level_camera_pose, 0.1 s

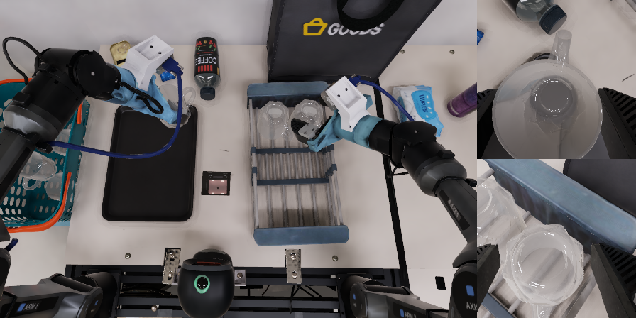R 162 597 283, -46 68 56, 76 -1 64, 75. L -156 545 285, 27 92 30, 76 -1 -64, 75. Camera 832, -1 96 28, 100 1 0
R541649321454568556576499564075 L461636321527592530576499436075

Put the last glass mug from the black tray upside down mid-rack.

R541647320454568557576497564075 L466623318538586533579488440033
